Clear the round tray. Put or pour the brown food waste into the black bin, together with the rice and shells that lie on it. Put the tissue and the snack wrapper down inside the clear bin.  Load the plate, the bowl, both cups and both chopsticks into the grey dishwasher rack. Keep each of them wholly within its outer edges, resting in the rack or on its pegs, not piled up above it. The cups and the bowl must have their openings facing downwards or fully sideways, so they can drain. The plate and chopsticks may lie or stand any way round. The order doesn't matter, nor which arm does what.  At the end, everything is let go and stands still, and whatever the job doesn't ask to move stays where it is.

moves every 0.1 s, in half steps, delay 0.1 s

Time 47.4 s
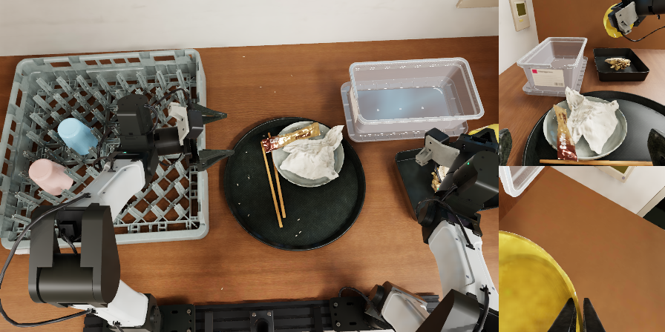C569 R614665331556516581472411536006 L489673333598510518518502402085

R324474519503434528495
R321478520504434529495
R321478520504434529495
R320478517503434531495
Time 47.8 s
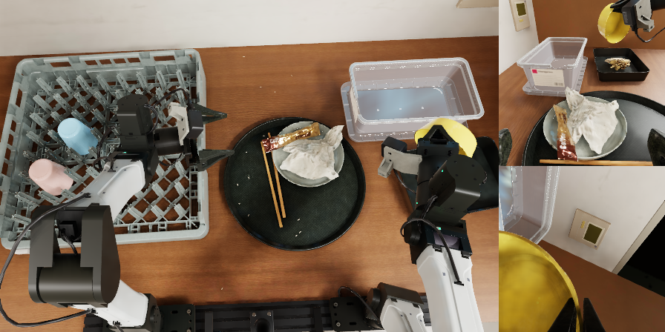C569 R586664333523524594472409530006 L489673333598510518518502402085

R320478514502436533495
R319474512501436534495
R320474510499436533495
R320480510497436534495
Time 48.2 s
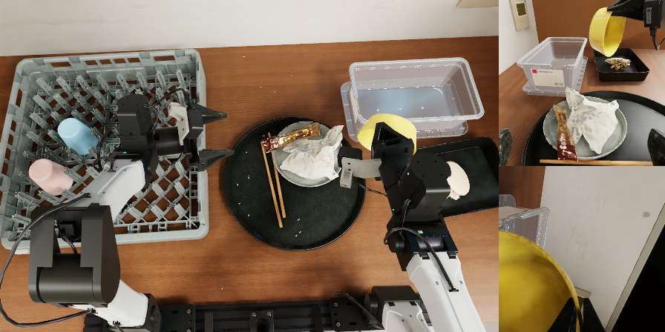C569 R561664334491525596475406522006 L489673333598510518518502402085

R317488508492436533495
R316486505492436533495
R320482503492436533495
R323484502493436532495
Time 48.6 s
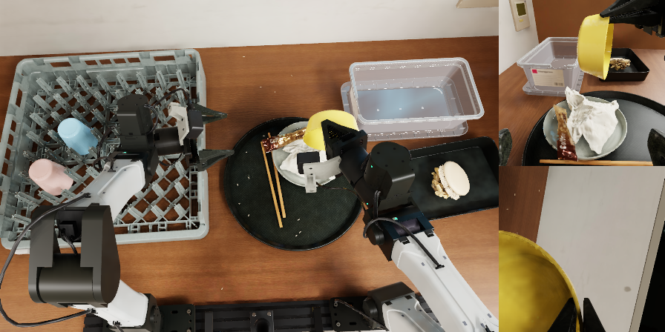C569 R533664335458525587481403518006 L489673333598510518518502402085

R355486497492448526495
R388490495491458521495
R431486495494472516495
R458484498497482512495
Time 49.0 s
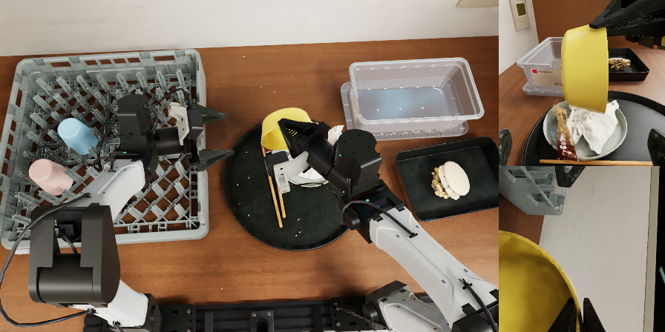C569 R513664335435521573487402517006 L489673333598510518518502402085

R472486498496488509495
R476486501497490508495
R477486502497492508495
R478488500498492506495
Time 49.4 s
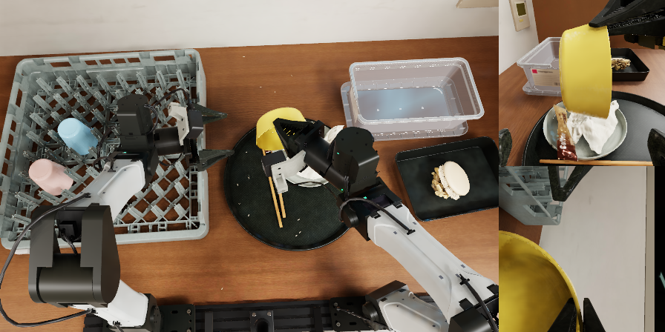C569 R511663335433521571488402517006 L489673333598510518518502402085

R482492498498494506495
R488494499
R494496501
hold
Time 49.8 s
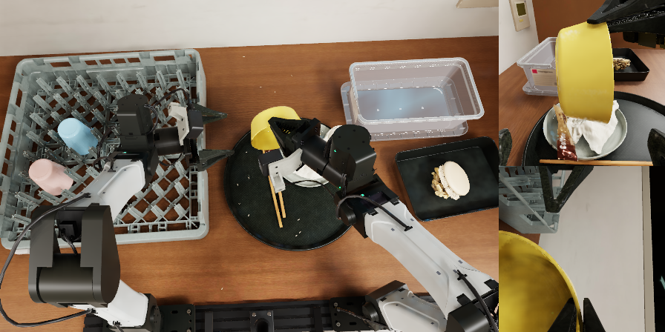C569 R509662335431520569490402518006 L489673333598510518518502402085

hold
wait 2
L519498501498496499500
L535496502497492498500
L558504500488488499500
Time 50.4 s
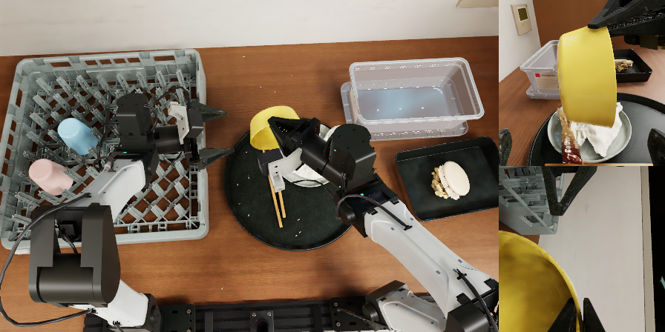C569 R509662335430519569491402518006 L491670335598508519518509402085

L569518498477486499500
L566518506480486501500
L559522513482488502500
L548526518484488502500
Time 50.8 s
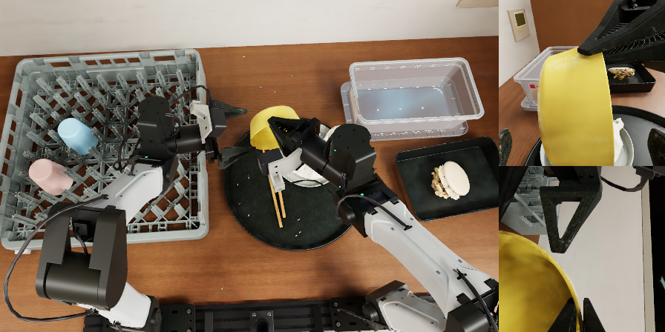C569 R509662335430519569491402518006 L502671334598509520520502402085

L544518520492490502500
L528506519496490499500
L514496514500492500500
L506494513500492500500
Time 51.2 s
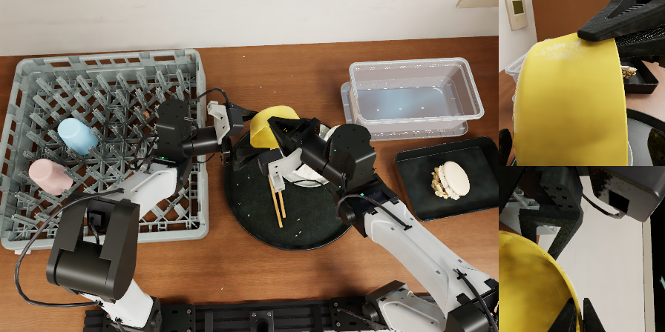C569 R509662335430519569491402518006 L507674335597510522522498402085

L505494511
L504494508
L506494506
L504494505503498499460
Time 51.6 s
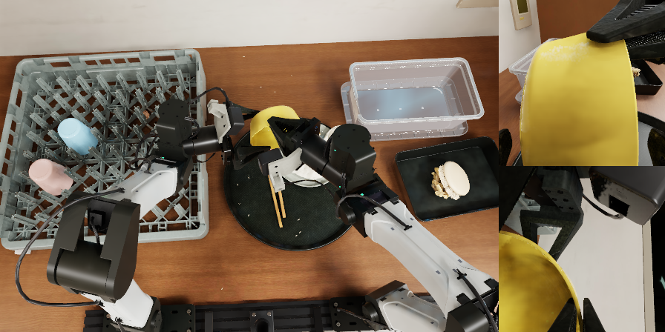C569 R509662335430519569491402518006 L507674336597511523524498403085

L502494504503498499460
L501496503503498499460
L502498497500502500460
L502500497500502500460
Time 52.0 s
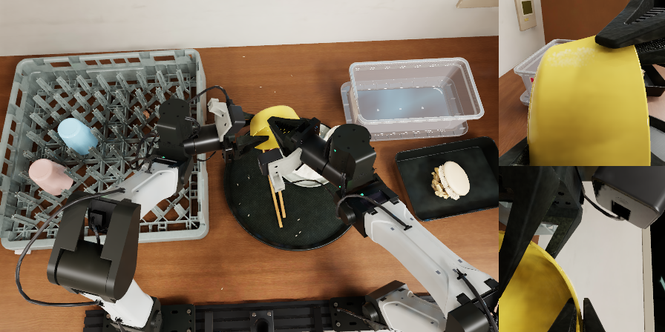C569 R509661335430519569491402518006 L507674337596511525525499403046

L502500497500502500460
L502500497
R500502500500500500517 L502500497
R500502500500500500517 L502500497
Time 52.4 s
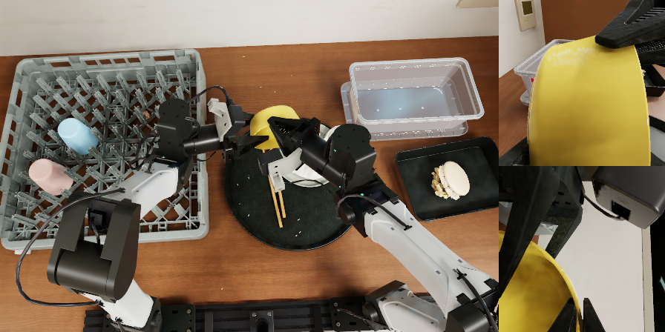C569 R509661335430519569491402518009 L508674337596511525525499403046

R500502500500500500513
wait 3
R516500484
R531496468
R552506465483504489500 L479498496
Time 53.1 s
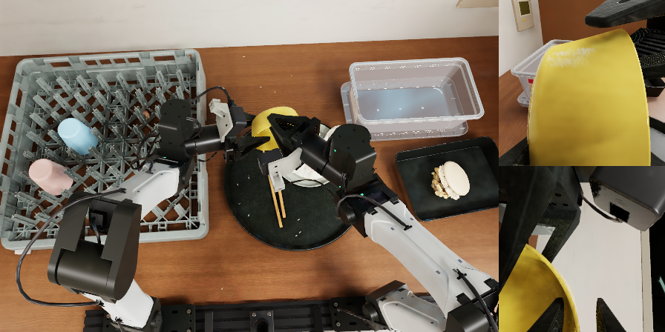C569 R509660334430518569491402517022 L508674336597510524524499403046

R563522467464504478500 L460496492
R552530501452506471507 L423492497507496512490
R542530531449510468506 L386484508513488523490
R530538549446510466507 L372468530535484541490
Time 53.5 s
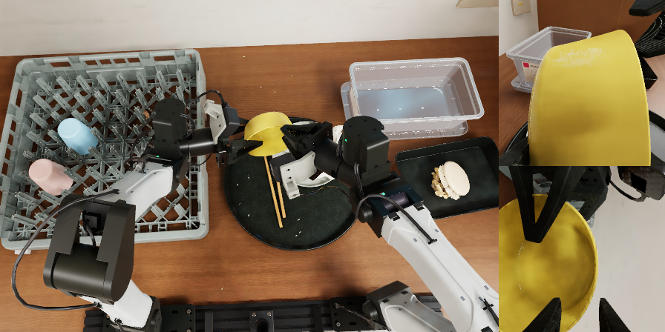C569 R517666331437549560477414546027 L498679335595521524527486405046

R529540553445512463500 L380448547557488555490
R533538555446512462506 L378452563570488568490
R533538558448512463500 L373464572570486578490
R533542558446512462506 L370476572563484583490
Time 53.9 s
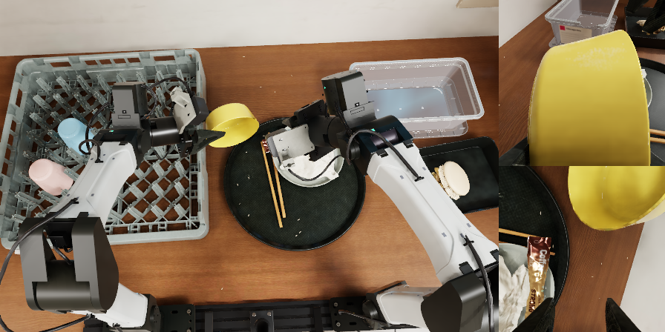C569 R519673337452578540465441573034 L481675341586539533534504406046

R534546557443512462500 L365484573553482586490
R534558554445512463505 L361492571546480586490
R534568554445512463500 L357500570539478586490
R529574536460510473500 L355508569532476586490
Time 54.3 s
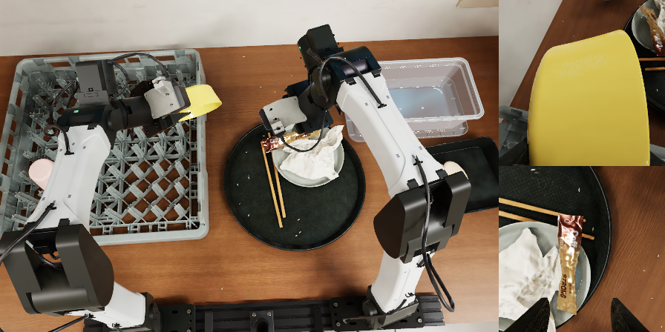C569 R522683345476597505459485590041 L460670353558559555533545417046

R521574526478508486500 L352512567527474585490
R523542506488506492500 L349512565524470583490
R520514499495506497500 L346506565525470584490
R518508498496506499500 L350518559523470578490
